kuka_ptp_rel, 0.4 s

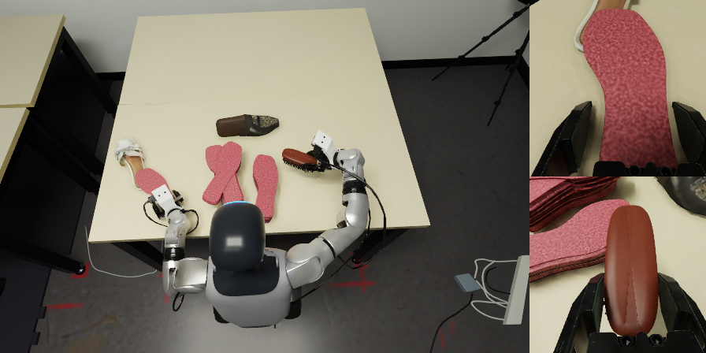R joints -67 -66 37 40 43 17 75, 367 -194 149, 38 72 -58, 88 -47 -1, 43. L joints -12 30 9 -14 -42 36 42, 319 310 12, 74 50 -45, 54 -84 -5, 69. Camera -139 -43 1031, 46 -1 -89, -5 -100 -1

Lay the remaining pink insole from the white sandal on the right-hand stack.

R: GRIP(0.0)
L: PTP_REL {A1 0.08, A2 0.10, A3 0.13, A4 -0.22, A5 -0.16, A6 0.15, A7 0.06}
L: GRIP(70.4)
